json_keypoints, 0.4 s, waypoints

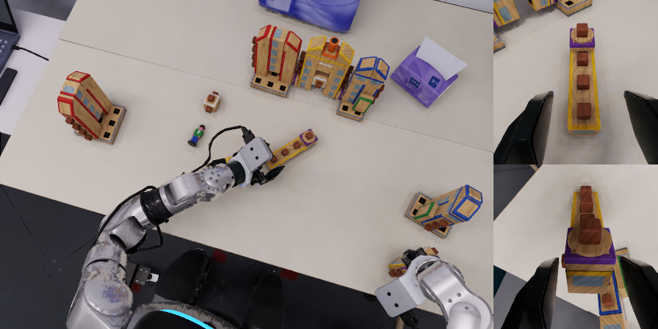R 289 -304 121, 22 -16 -96, 52 86 -3, 48. L 390 35 72, 73 -47 -49, -55 -84 -1, 55. Camera 137 -22 857, 26 12 -96, 43 -90 0
{"right": {"points": [262.8, -284.7, 236.7, 271.8, -333.5, 122.2, 307.1, -275.0, 120.4]}, "left": {"points": [302.0, 91.6, 130.7, 369.6, 3.4, 71.9, 410.5, 66.2, 72.5]}}

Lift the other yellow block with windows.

{"right": {"points": [262.9, -284.8, 236.9, 271.7, -333.8, 122.4, 307.4, -274.6, 120.7]}, "left": {"points": [331.7, 74.6, 87.3, 399.0, -12.5, 26.3, 439.7, 51.5, 27.0]}}
